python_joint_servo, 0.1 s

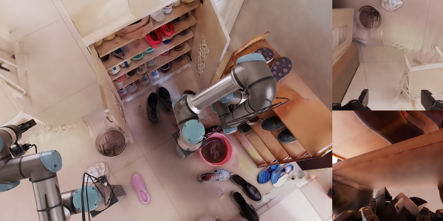R joints -15 -45 146 -258 -104 5, -60 -812 637, -45 -81 -39, 87 -48 -1, 58. L joints 71 -125 111 -103 -82 -15, 379 356 986, 47 -1 -88, 2 100 0, 87. Camera -148 -45 1979, 25 -16 -95, -53 -85 0
right.servo_j([-0.256, -0.780, 2.541, -4.497, -1.808, 0.090])
right.gripper.move(0.058)
left.servo_j([1.242, -2.187, 1.944, -1.794, -1.429, -0.268])
left.gripper.move(0.087)

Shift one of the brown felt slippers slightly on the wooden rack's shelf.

right.servo_j([-0.267, -0.782, 2.522, -4.485, -1.790, 0.084])
right.gripper.move(0.018)
